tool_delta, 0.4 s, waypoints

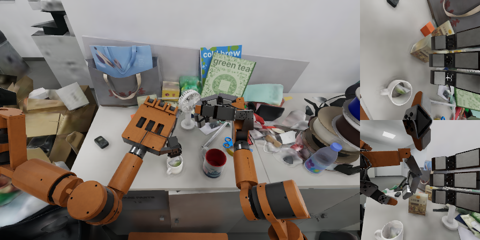R 62 377 411, -100 2 5, -5 -80 -59, 36, tips -133 -56 129, -136 -96 128, -111 -122 126, -91 -149 113. L -35 506 383, 0 100 6, -44 -5 90, 32, tips -134 63 125, -128 101 124, -103 126 124, -80 151 112. Base. Head 0 46. Camera 656, 1 72 69, 100 -1 0

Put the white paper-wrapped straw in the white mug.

R500500500500500500499i500500500m501500500r500500500 L532536460500500499499t500501499i500500500r501499500 B500500500 E500500
